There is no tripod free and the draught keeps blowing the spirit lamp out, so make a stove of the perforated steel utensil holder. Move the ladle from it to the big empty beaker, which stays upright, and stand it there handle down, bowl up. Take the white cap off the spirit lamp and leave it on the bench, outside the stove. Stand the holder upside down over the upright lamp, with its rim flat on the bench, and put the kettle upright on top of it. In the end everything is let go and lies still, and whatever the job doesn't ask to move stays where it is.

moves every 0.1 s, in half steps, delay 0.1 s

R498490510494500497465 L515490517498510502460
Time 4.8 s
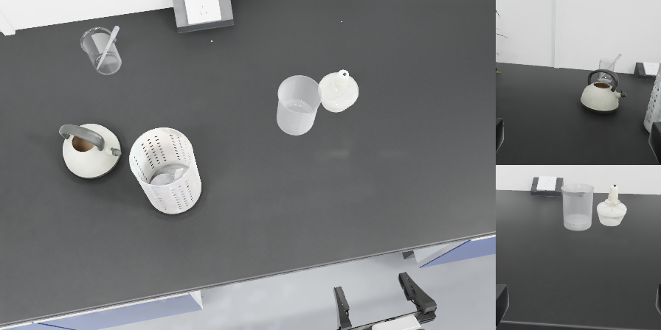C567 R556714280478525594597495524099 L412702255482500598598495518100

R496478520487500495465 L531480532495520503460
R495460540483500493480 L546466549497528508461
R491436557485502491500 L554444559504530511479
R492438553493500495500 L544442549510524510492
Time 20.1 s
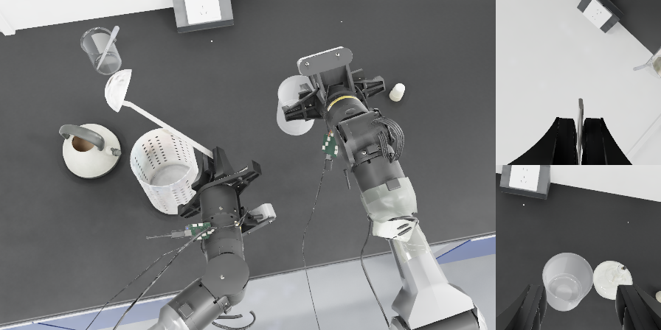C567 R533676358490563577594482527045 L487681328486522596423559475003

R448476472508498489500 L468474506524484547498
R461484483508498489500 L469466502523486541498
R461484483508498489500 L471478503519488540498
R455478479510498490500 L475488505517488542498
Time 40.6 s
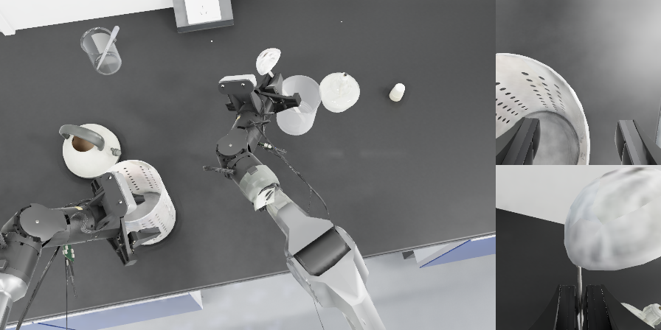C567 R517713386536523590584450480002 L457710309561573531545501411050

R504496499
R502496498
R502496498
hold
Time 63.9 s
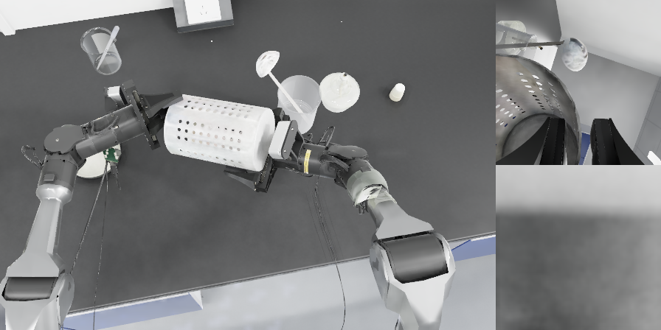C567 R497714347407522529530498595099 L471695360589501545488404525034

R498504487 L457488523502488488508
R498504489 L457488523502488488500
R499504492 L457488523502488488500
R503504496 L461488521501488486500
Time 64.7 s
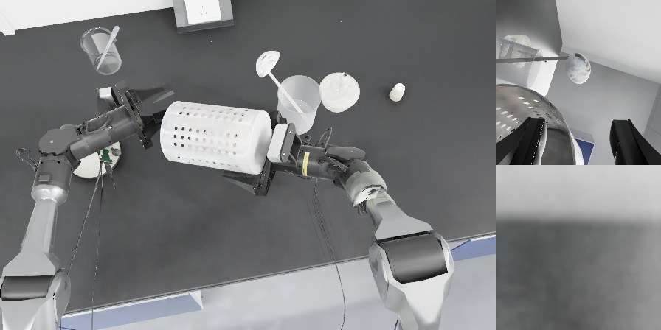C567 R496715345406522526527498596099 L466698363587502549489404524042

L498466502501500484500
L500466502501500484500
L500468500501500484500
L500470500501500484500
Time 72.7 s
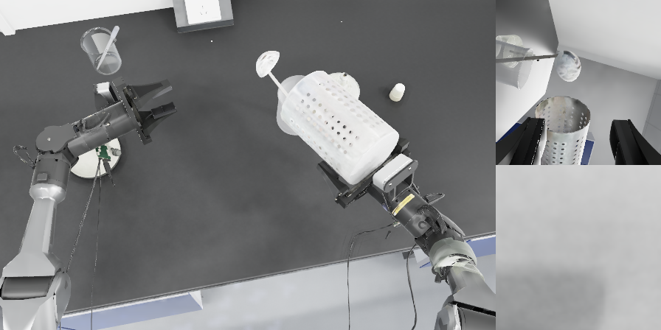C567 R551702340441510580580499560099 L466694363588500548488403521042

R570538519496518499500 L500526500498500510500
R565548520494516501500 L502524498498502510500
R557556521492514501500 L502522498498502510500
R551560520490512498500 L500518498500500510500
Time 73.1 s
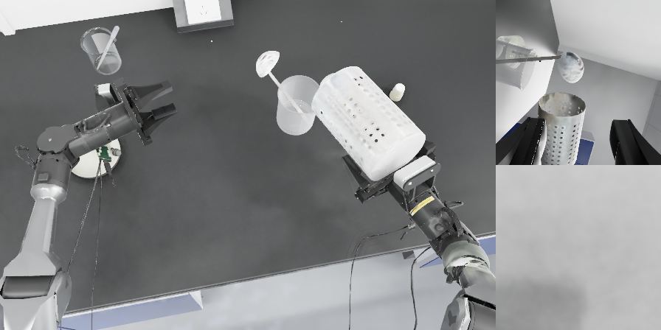C567 R563706343451512587587499549099 L466695363588500548488403521042

R541560520490508498500 L502516498500500510500
R535560521492504497500 L502514498499500508500
R527558521494502497500 L500504498501500506500
R521556520494500497500
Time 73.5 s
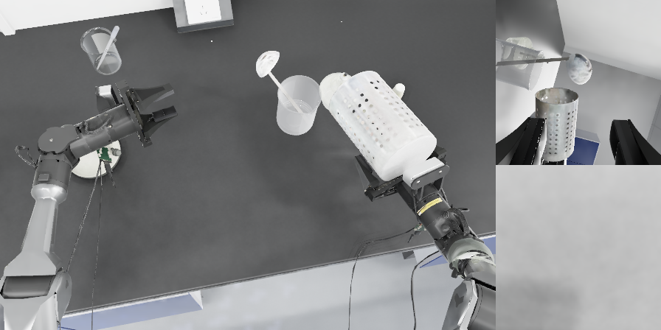C567 R570715345458517589590500543099 L466698363588504548492403522042

R515552519496500497500
R509550518496498497500 L498494500
R505546517 L500494500
R501540514498496498500
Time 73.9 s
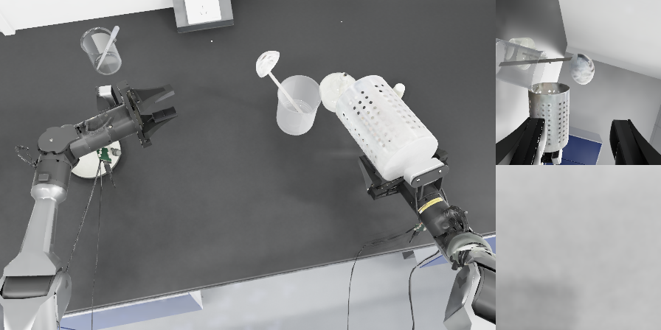C567 R574722348461520590592500540099 L466698363588504548493403522042

R498530510498494498500
R496524509500494498500
R492522509500492500500
R492522509500492500500
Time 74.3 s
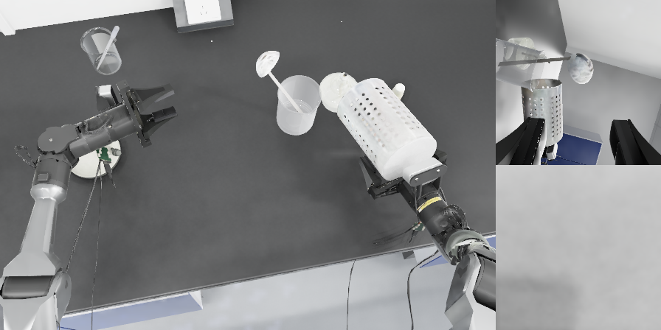C567 R575727350462522590592500539099 L466697363588504548493403522042

R491520506502492500500
R491518506502492498500
R491518506502492498500
R489514506502492500500
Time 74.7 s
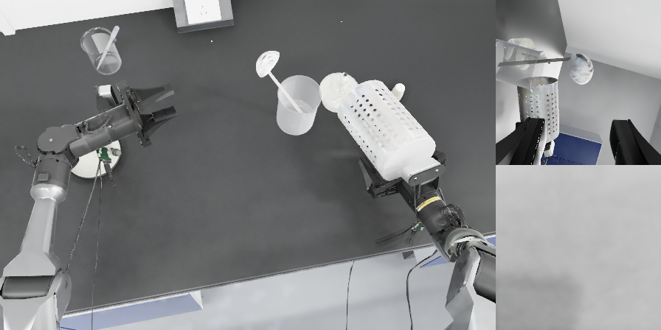C567 R576730350463523590592500538099 L466697363588504548493403522042

R487508504502492500500
R486504501504490501500
R486502501504490501500
R484502501504490501500
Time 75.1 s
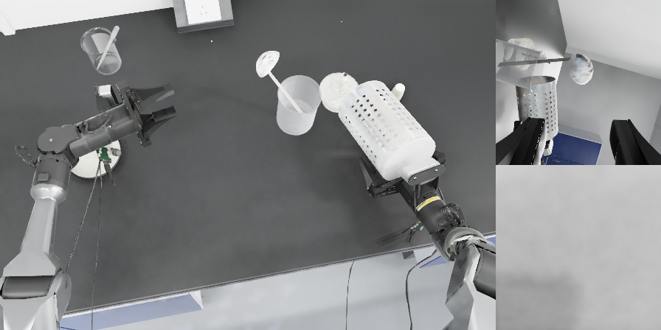C567 R576731351463524590593500538099 L466697363588504548493403522042

R484500501504490501500
R484498499504490499500
R486496497504492501500
R488494498504494501500
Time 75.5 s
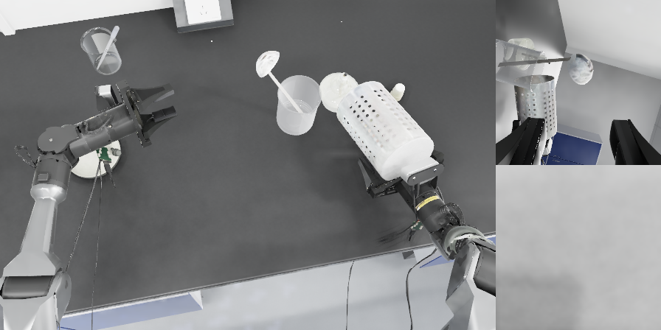C567 R575732351461524589592499540099 L466697363588504548493403522042

R492492501
R494490501
R494490501
R494490499
R494490499
R494490499
R494490501
R494490501
R496490499
R496490499
R496490499
R494490499
R494490501
R496490499
R496490499
R496490499
R496490501
R495494507502498500500
R494498513
R492498523
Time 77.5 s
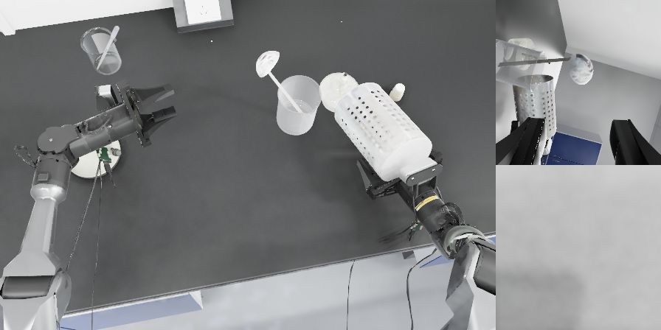C567 R575732351461524589591499541099 L466697363588504548493403522042

R489498528
R488498530502502502500
R492500531
R496500532
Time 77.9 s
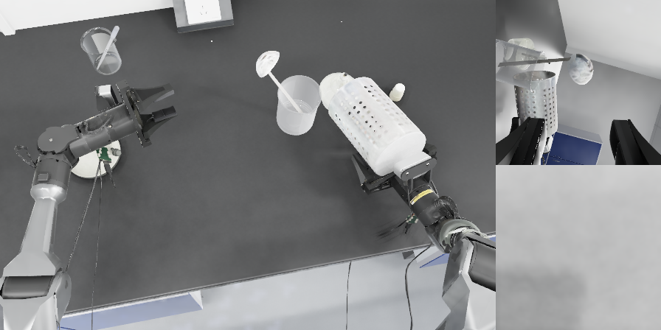C567 R572732355458522588590498543099 L466697363588504548493403522042

R498500530
R504502523
R507502520494506497500
R509504520491508496500
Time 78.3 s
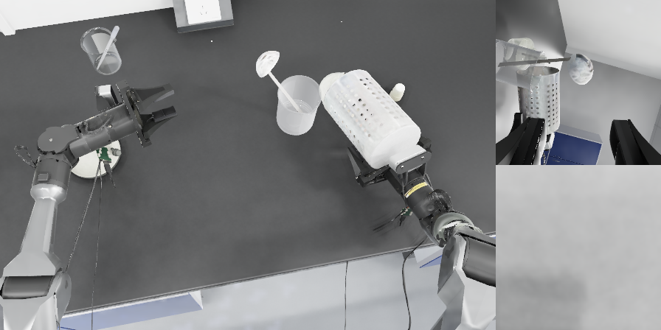C567 R570730358458520588590498544099 L466697363588504548493403522042

R510502522487508494500
R512502521483508493500
R517504517481510490500
R516506513482510489500
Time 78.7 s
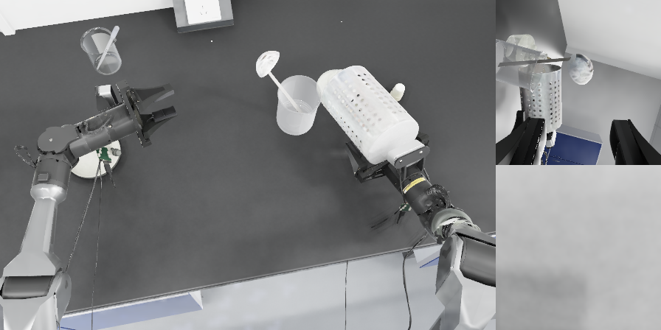C567 R569729360457522588590501544099 L466697363588504548493403522042

R514508511482508489500
R514510511482508489500
R515510509482508489500
R515510507484508489500
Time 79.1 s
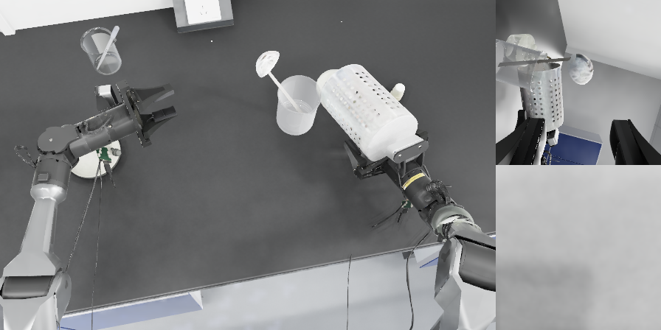C567 R568729361457526587590502544099 L466697363588504548493403522042

R517512507486508489500
R517512507488508488500
R517512507490508488500
R517512507490508488500
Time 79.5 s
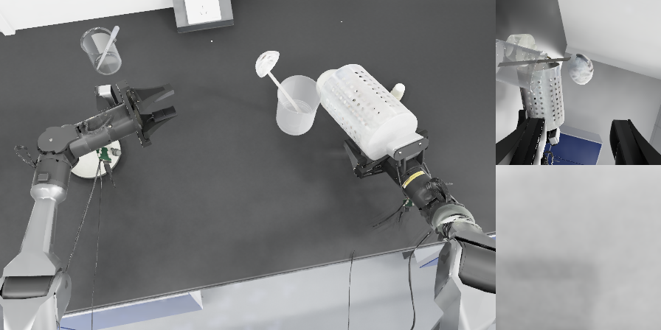C567 R568729361457528586590502544099 L466697363588504548493403522042

R517512505492508490500
R518514503491508492500
R518512501493508495500
R514510503494506497500
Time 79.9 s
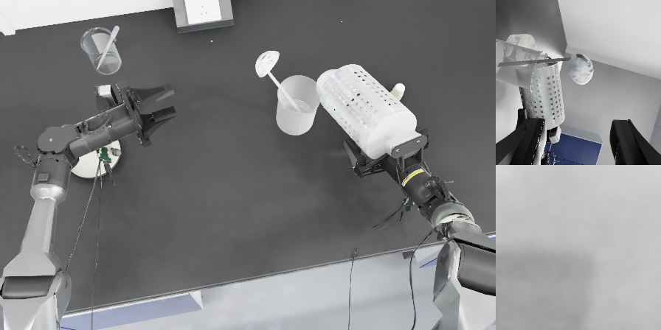C567 R569730361460532586591499543099 L466697363588504548493403522042

R508504501
R504500501
hold
hold
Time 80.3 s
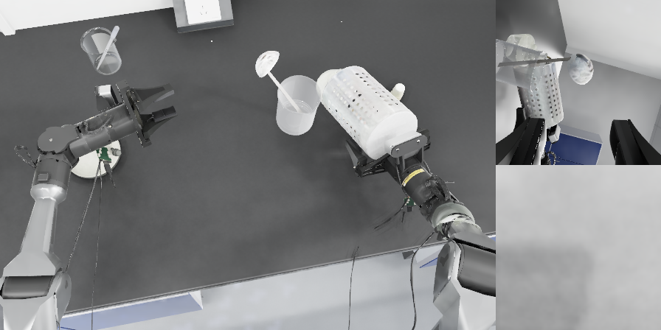C567 R570730361461534586591499542099 L466697363588504548493403522042

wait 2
R499500504
R499500506
R499500508
R499502508
R497504508
R497506508
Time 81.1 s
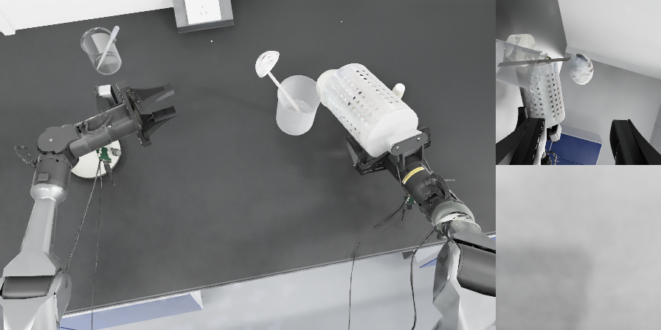C567 R569729362461533586591498542099 L466697363588504548493403522042

R499508506
R499510504
R500510502
R500512500
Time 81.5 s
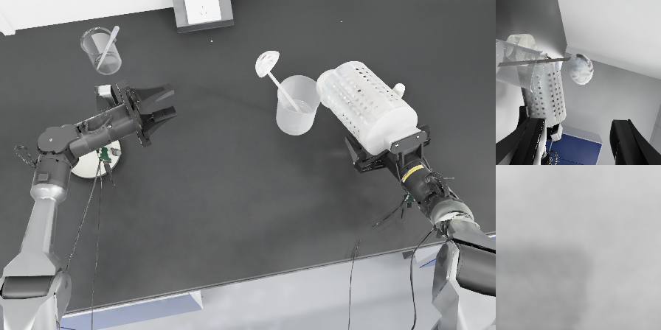C567 R569729363461533586591498542099 L466697363588504548493403522042

R500512500
R500510500
R500506500
hold
hold
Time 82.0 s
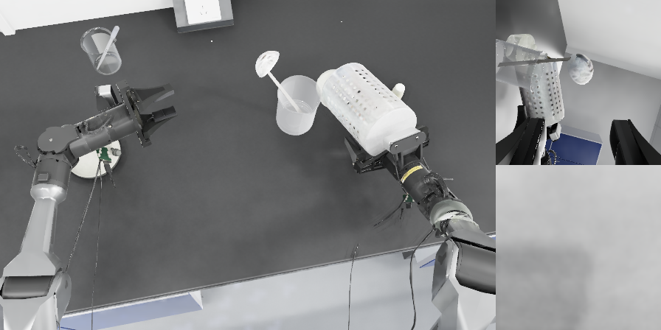C567 R569730363462533586591499541099 L466697363588504548493403522042

hold
R500498502498500500500
R499498504494500497500
R499496506492500497500
R499494506491500494500
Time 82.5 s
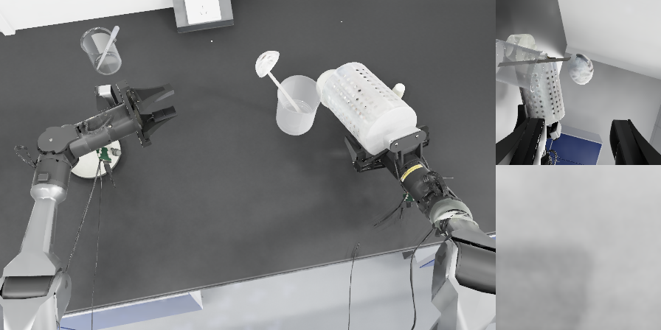C567 R569731364463536586592500540099 L466697363588504548493403522042

R499490506491500492500
R499488506491500492500
R501486506492500490500
R501488506492500490500
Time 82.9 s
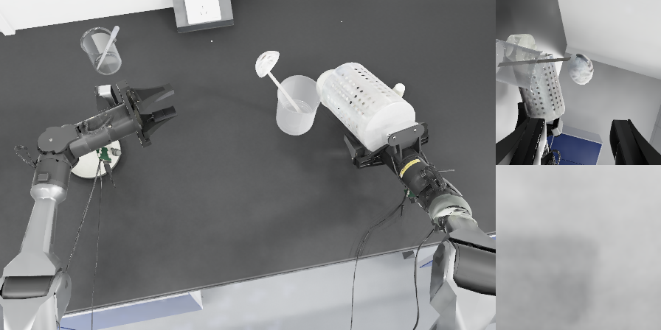C567 R569731365464541583592501540099 L466697363588504548493403522042

R499490504492500490500
R499492504491500492500
R497492504491500492500
R497492504493498493500
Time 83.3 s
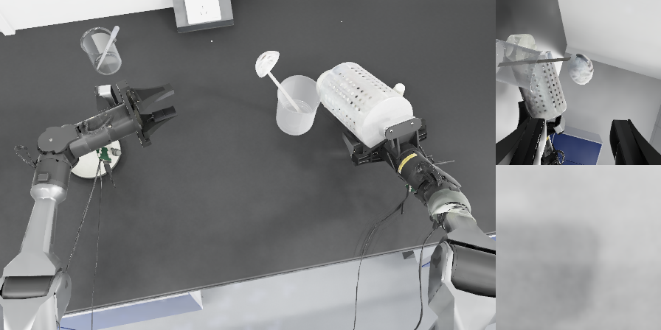C567 R568731366464546581591501540099 L466697363588504548493403522042

R497492504493498493500
R502492502495500493500
R506492501497502493500
R510494502499504492500
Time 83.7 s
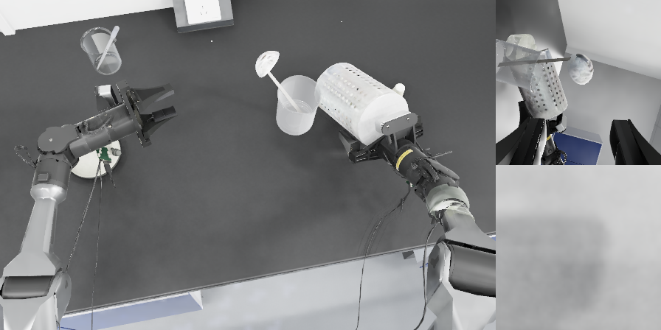C567 R566730366462549578590503543099 L466697363588504548493403522042

R512492502499504492500
R514492503499504492500
R514492503501504492500
R512492502501504494500
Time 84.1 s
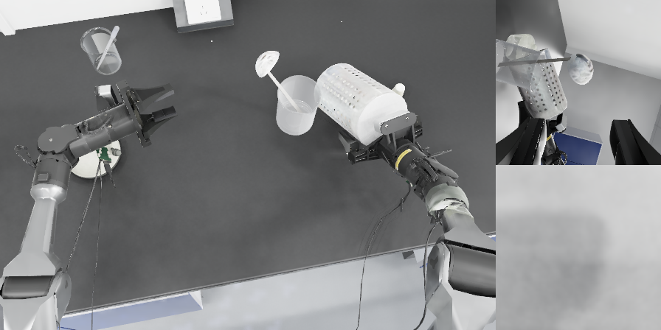C567 R566730366463550578591501542099 L466697363588504548493403522042

R508496501
R504498501
hold
hold
